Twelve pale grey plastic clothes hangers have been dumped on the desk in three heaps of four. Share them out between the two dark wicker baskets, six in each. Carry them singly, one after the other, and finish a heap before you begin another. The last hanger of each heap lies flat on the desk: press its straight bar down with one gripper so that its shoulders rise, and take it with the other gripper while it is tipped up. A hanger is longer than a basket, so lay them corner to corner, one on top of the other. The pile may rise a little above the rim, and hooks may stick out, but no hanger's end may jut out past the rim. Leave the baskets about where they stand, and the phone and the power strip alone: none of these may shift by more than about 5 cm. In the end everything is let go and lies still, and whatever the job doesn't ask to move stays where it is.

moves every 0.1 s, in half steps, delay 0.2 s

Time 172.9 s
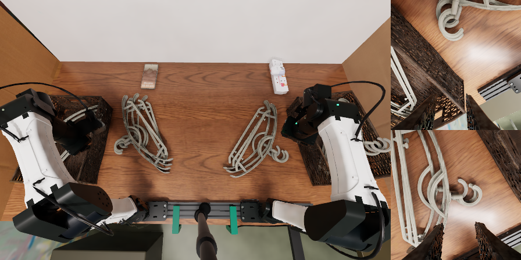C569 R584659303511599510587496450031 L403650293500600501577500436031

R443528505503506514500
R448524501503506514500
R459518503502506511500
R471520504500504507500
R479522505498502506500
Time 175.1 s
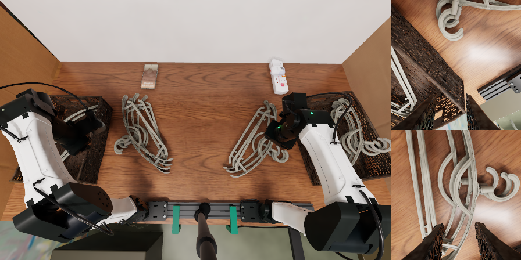C569 R572669304502599513584505446031 L403650293500600501577500436031

R503522502502498504500
R504546505504498508500
R503568502500498510500
R503572499499496509500
R504566501499496509500
R504542498498496506500
R506534499
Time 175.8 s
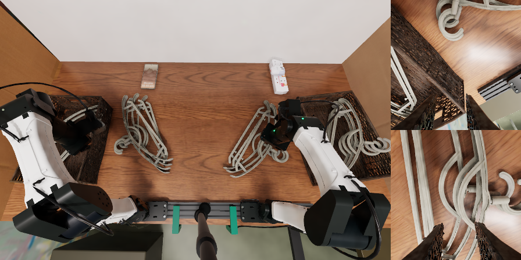C569 R571680306498599516584510446031 L403650293500600501577500436031

R506530502
R506532502
R507528500
R507516500
R507512500
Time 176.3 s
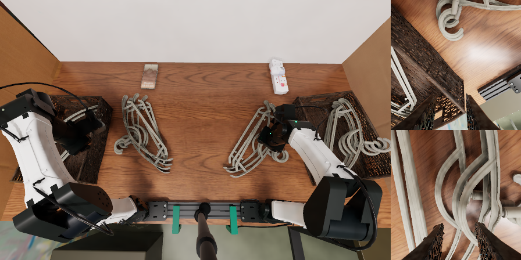C569 R571689307496599516584512447031 L403650293500600501577500436031

R507512500
R507516500
R506518499
R506518502
R507512500
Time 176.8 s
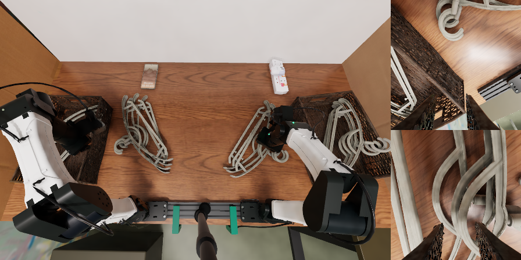C569 R571692307496599516584512447031 L403650293500600501577500436031

R506506499
R506500499
R506500499
R506500499
R506500499
R507498500
R504498501
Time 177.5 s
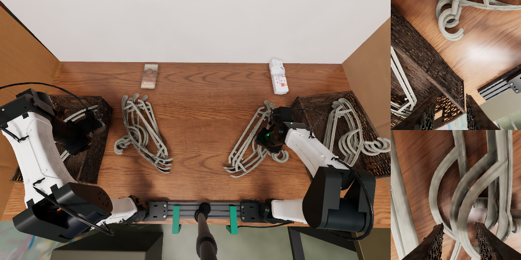C569 R571693307496599515584511447031 L403650293500600501577500436031

hold
hold
hold
R502498501500502500469
R502498501500502500469
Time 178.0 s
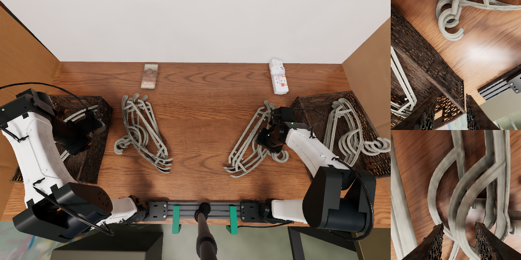C569 R571693307496599515584511448031 L403650293500600501577500436031

R502500501501502498489
R503500499501502498490
R503500499501502498490
R503482499
R503466499
R503436502
R504408512506500499490
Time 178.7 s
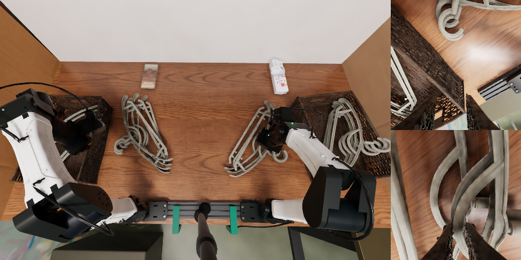C569 R571693306495599514584512447011 L403650293500600501577500436031

R505390525511500498490
R504386529516500499490
R503404524514500497490
R504420519514500497490
R503446517511500498490
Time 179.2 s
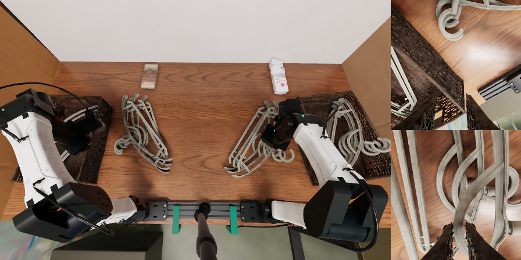C569 R571679305495599510584510447011 L403650293500600501577500436031

R503462514511500498490
R502470511508500498490
R502472511508500498490
R502472511508500498490
R502472511508500498490
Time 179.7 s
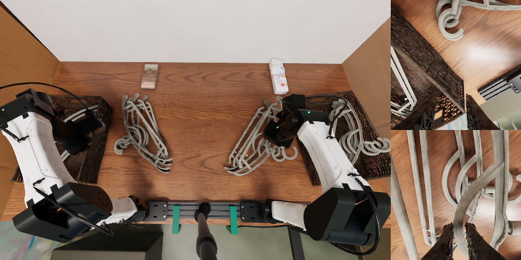C569 R571674306495599512584511447011 L403650293500600501577500436031

R502478508508500498490
R501486506
R501494503
hold
hold
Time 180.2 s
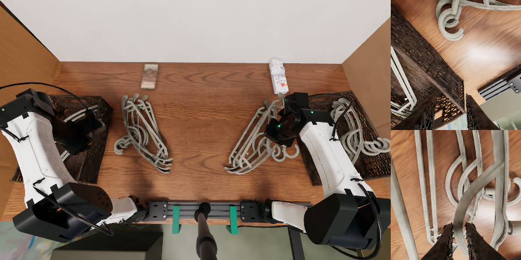C569 R571671307495599516584512447011 L403650293500600501577500436031

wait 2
R519490496496500495490
R539478493494498491490
R563470493493496485490
R575468494491492482490
R576472492489490480490
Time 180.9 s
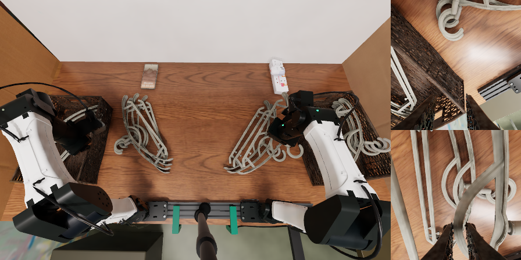C569 R575668307498599514584510446011 L403650293500600501577500436031

R579478491485488480490
R580482490482486480490
R584482490482486480490
R563490493484488484490
R565492491483488486490
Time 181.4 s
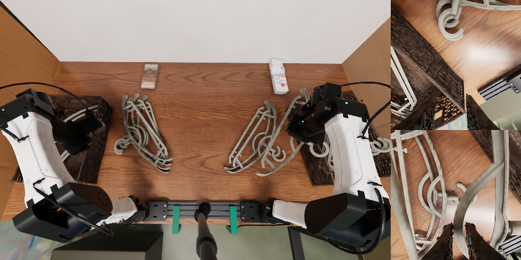C569 R591658305509599510585497448011 L403650293500600501577500436031

R570490490481490485490
R583486489480490484490
R565492491483490486490
R566494492480490486490
R570490490479490485490
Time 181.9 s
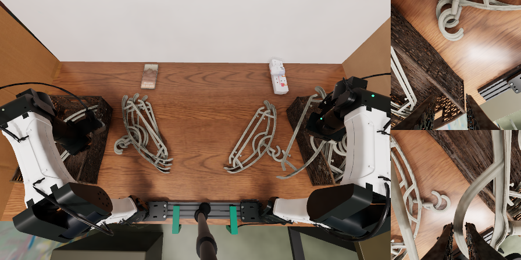C569 R606652303521598503586483451011 L403650293500600501577500436031

R584488490478490482490
R566494489482492487490
R566494489479492488490
R573492490477492487490
R586488491477492484490
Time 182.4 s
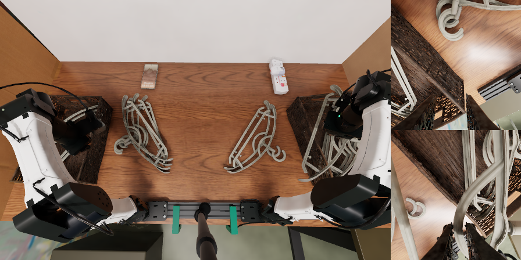C569 R618647301529596497585472455011 L403650293500600501577500436031

R567496491479492488490
R567496491478492490490
R573494490475492490490
R587492490475492487490
R569500492478492490490
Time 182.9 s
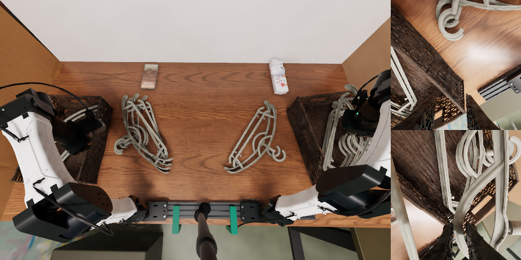C569 R634640300539591490583460460011 L403650293500600501577500436031

R562506494478492492490
R560510498479494495490
R560512498481496496490
R553518498482496497490
R543518498484496499490
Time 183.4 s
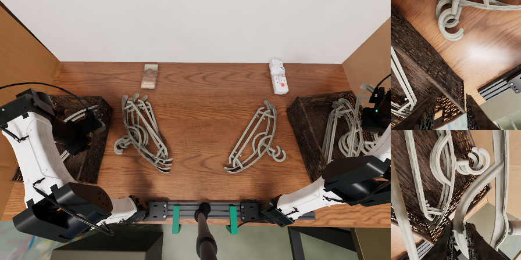C569 R647637299546587484580451465011 L403650293500600501577500436031

R529526503487496501490
R521534505489496505490
R514540507491498506490
R515542510493498507490
R514544512495500507490
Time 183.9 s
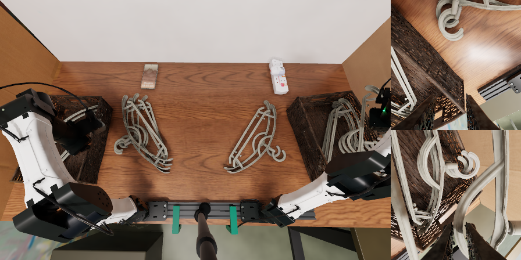C569 R651637299548586482580449468011 L403650293500600501577500436031

R515546513495500507490
R512544511494500508490
R509544508494500508490
R507540507494498508490
R505534506495498507490
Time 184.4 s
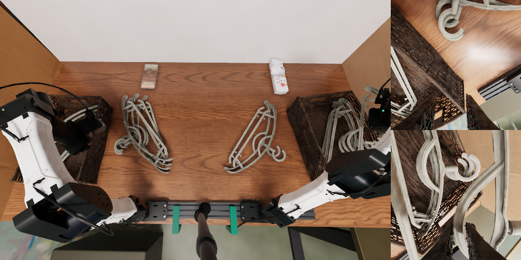C569 R653639300547586481580449468011 L403650293500600501577500436031

R504534505494498508490
R504534505494500508490
R502532504495500507490
R501524503497500505490
R497510501
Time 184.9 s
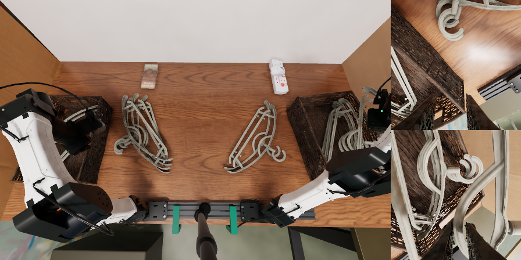C569 R654642301546587480581450469011 L403650293500600501577500436031

hold
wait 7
R509520504501500503490
R516538509501500506490
R523560516502500511490
R525570517503500514490
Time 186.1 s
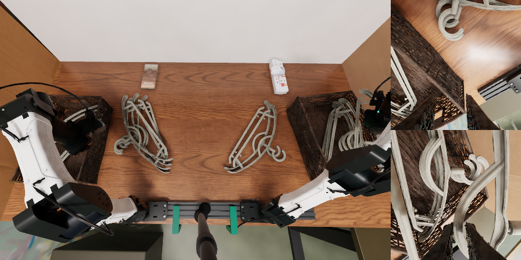C569 R654645301545587480582451469011 L403650293500600501577500436031

R524572521505500513490
R522568525505500513490
R512542518505500511490
R512536521506500509490
R516524523509500504490
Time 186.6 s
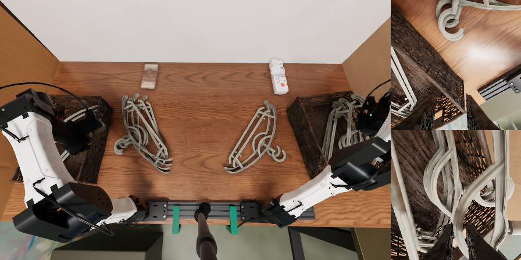C569 R659660305537591480585459468011 L403650293500600501577500436031

R522522525510500502490
R519514518509500501490
R518514510509502501490
R517514504508502498490
R514514500509502497490
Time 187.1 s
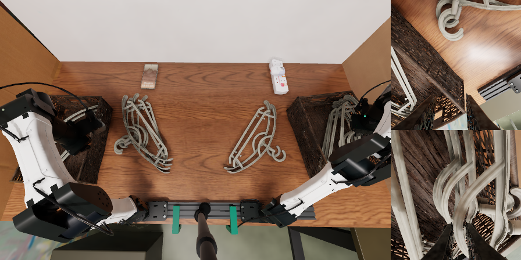C569 R660668308531594483588465468011 L403650293500600501577500436031

R511514498508504498490
R503504492508504498490
R498496489511502498490
R495494487512502496490
R495490487510502500490
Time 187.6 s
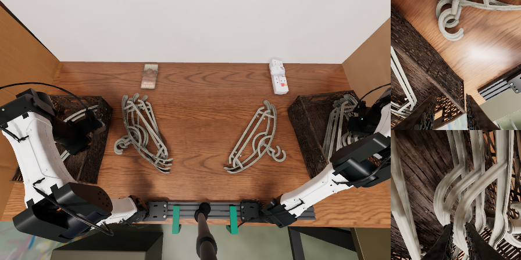C569 R662674309531594487588466466011 L403650293500600501577500436031

R494488488507502500490
R495486489506502502490
R495486489
R496486488
R496486488
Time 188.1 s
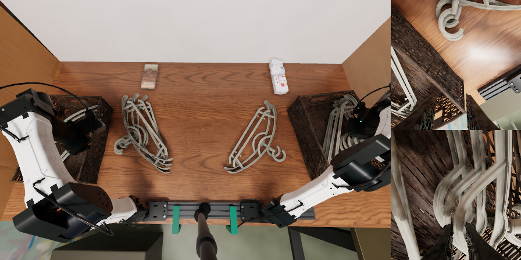C569 R662674308533594490587466465011 L403650293500600501577500436031

R497486491
R499486494
R501486496
R501486498
R503486499
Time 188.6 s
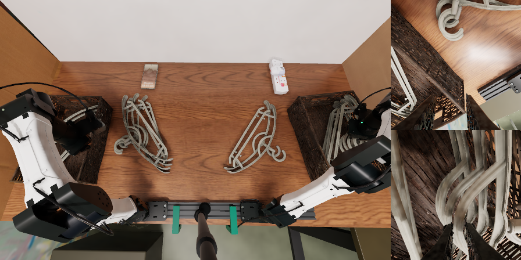C569 R661674307530595492588469464011 L403650293500600501577500436031

R503488499
R504488501
R503490499
R503494502
R503496502
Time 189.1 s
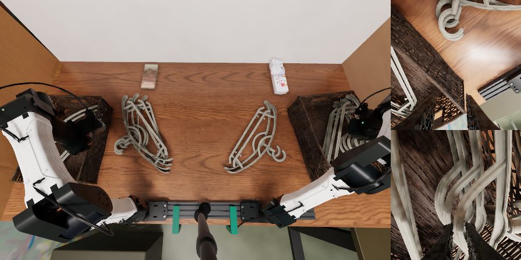C569 R661673307531595492588469463011 L403650293500600501577500436031

R502496501
R503496502
R503496502
R503496502
R503496502
R503496502
R503498502
R503498502
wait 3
R501500503498500499522
R501500503498500499522
R501502503500500500516
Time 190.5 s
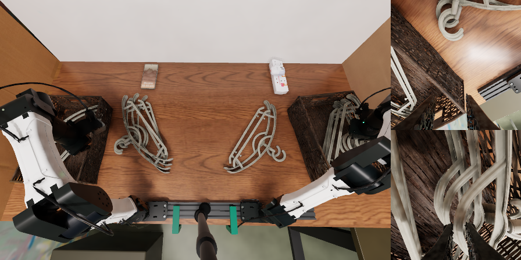C569 R661672307531595491587468463013 L403650293500600501577500436031

R495508504
R493510507
R493510507
R487494508
R483478507
R475450507
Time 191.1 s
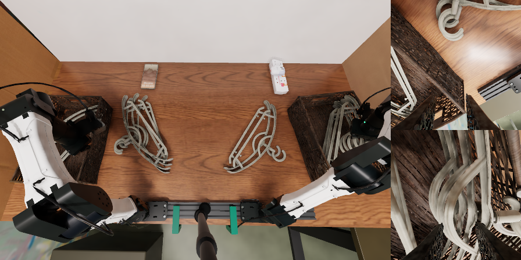C569 R662671306533594490586466463031 L403650293500600501577500436031

R469428513506502502500
R445434516512504504500
R427448518517508504500
R412462512516510509500
R424482504511508512500
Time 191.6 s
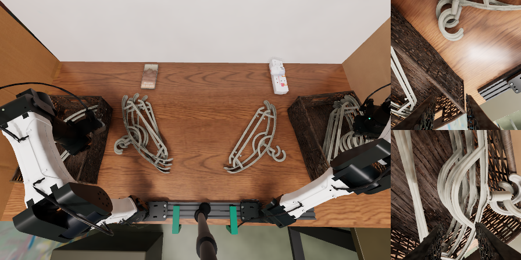C569 R655661307530595492588469463031 L403650293500600501577500436031

R424498501510510514500
R415508497509510516500
R401506499510512517500
R420500503511510512500
R420502503513512514500
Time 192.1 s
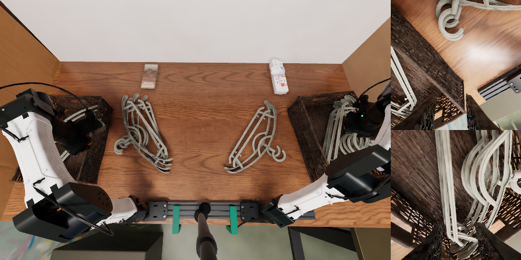C569 R640657306524597495588476459031 L403650293500600501577500436031

R413510499510512517500
R402514501510512517500
R422510504510510514500
R423510505510512514500
R418516502511512515500
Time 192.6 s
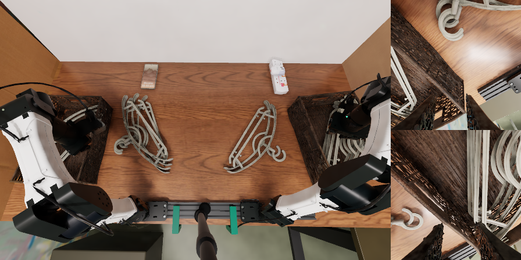C569 R623657306516599500588486455031 L403650293500600501577500436031

R404518502510512517500
R421514501510512514500
R423514503510512514500
R417520501509514516500
R403522499509514518500
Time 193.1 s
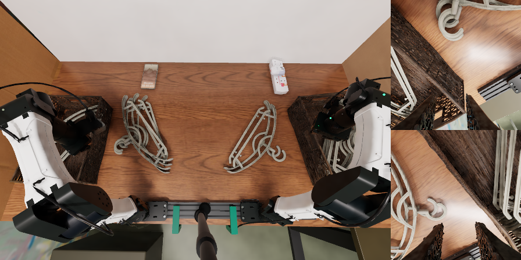C569 R610658306511599505587493452031 L403650293500600501577500436031

R422518500507512517500
R423518498506514516500
R418522499506514516500
R405526497506514519500
R423520495506512516500
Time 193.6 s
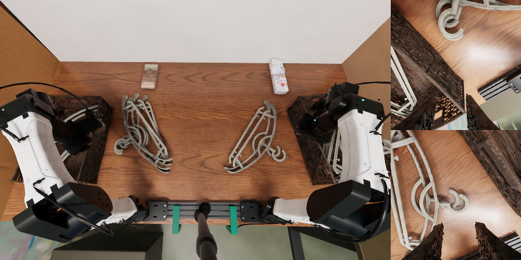C569 R594660306503599510586502448031 L403650293500600501577500436031

R430524495504514515500
R435528499504512515500
R436532497501512516500
R445530496500510514500
R456524494499510512500
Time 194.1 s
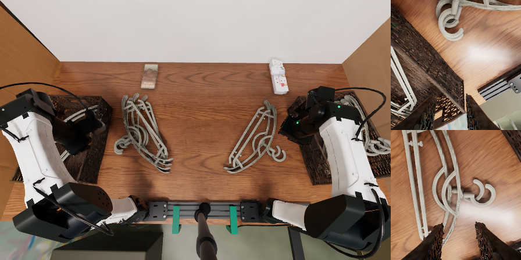C569 R580663306497599515583511446031 L403650293500600501577500436031

R469526496499508509500
R479528495498506506500
R485532497497506505500
R486532495497504505500
R488532496497504505500
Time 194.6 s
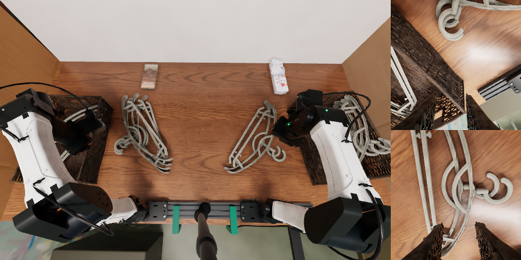C569 R576666307494598516581514443031 L403650293500600501577500436031

R487534494495502504500
R487530494495502504500
R488526492495502504500
R490522493495502504500
R490520493495502504500
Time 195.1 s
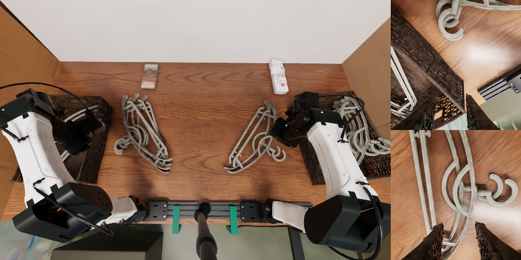C569 R575669307494598517581515443031 L403650293500600501577500436031

R492520494495502504500
R492520494495502504500
R492516494
R495512497
R497508498
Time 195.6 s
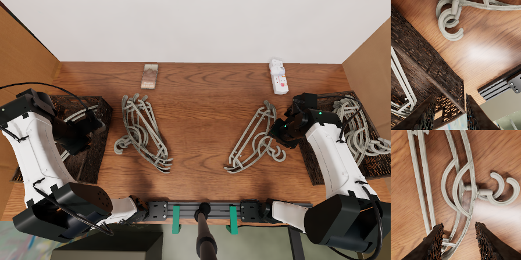C569 R575670307494598516580515442031 L403650293500600501577500436031

R498508499
R500504500
hold
hold
hold
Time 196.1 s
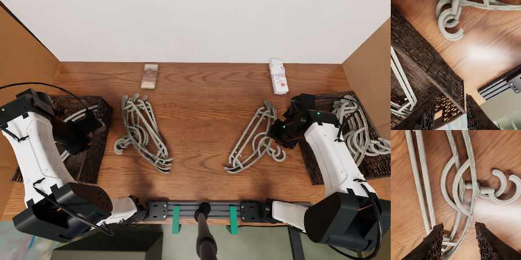C569 R574672306493599515580515442031 L403650293500600501577500436031

hold
R495522504
R493544507503500499500
R489570505
R489574502498500499500
R490568500
R494544498
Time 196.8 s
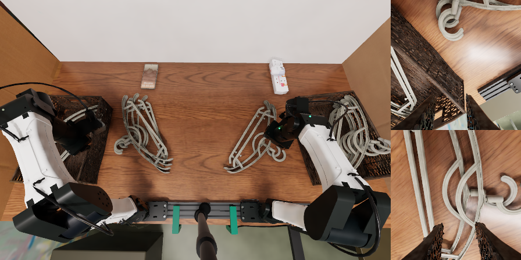C569 R573679309493598518580516443031 L403650293500600501577500436031

R497536498
R499532502
R500534500
R500530500
R501520498
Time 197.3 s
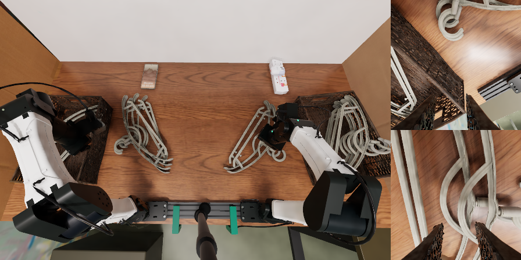C569 R571690310493598518580517443031 L403650293500600501577500436031

R501516498
R500516500
R500518500
R499520497
R501520498
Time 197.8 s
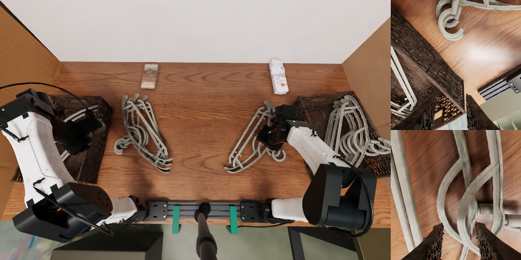C569 R571693310492598518580517443031 L403650293500600501577500436031

R501514498
R501506498
hold
hold
hold
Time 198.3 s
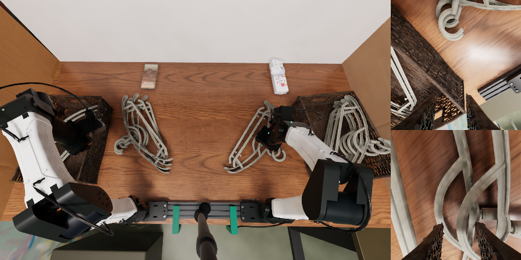C569 R571696310492598517580516443031 L403650293500600501577500436031

R501502498501502498468
R501502498500502500468
R501500498500502500487
R501500498500500500487
R501500498500500500487
R501484498
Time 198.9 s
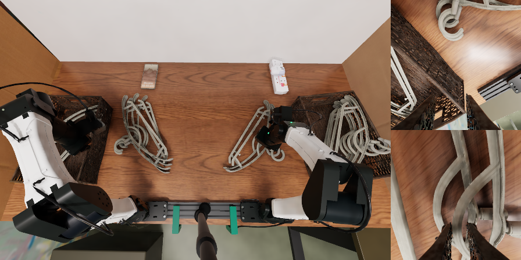C569 R571696310492598517580516442013 L403650293500600501577500436031

R501468498
R503438499
R503408509
R505388525511500498490
R505380535517500497490
R506396531517500497490
R505414525516500499490
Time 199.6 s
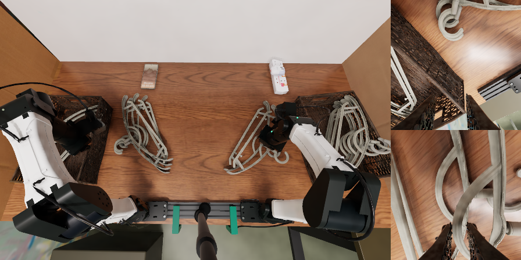C569 R570686307492599510580513441013 L403650293500600501577500436031

R504440519514500497490
R503456517511500498490
R504464515511500498490
R503466517511500498490
R503466517511500498490
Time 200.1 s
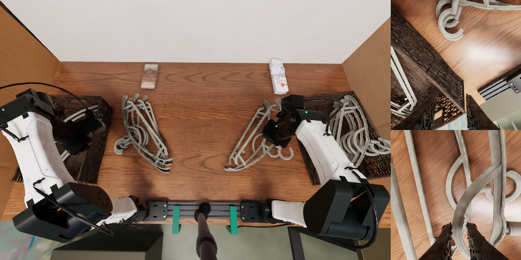C569 R570678308492599513580514441013 L403650293500600501577500436031

R503466517511500498490
R504470512508500498490
R503482507
R501494503
hold
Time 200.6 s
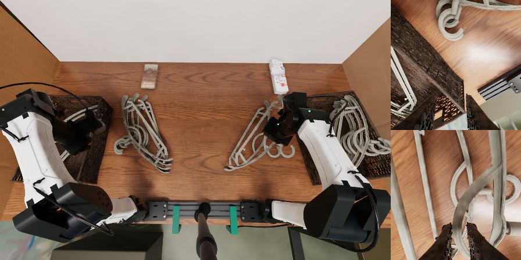C569 R571674311493598517580516442013 L403650293500600501577500436031

hold
R519488496497498493490
R537476496495498489490
R562464499495496482490
R579462499493492478490
R582468498492492477490
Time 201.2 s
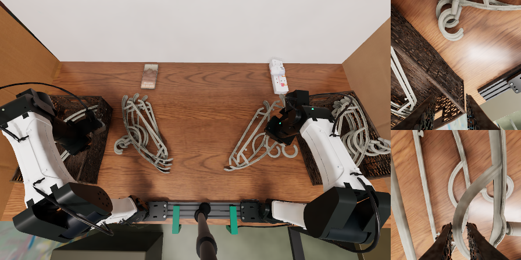C569 R574669310496599515580512442013 L403650293500600501577500436031

R584476498488490475490
R588484495485488475490
R593484492484488474490
R571494493486490481490
R572494494485490480490
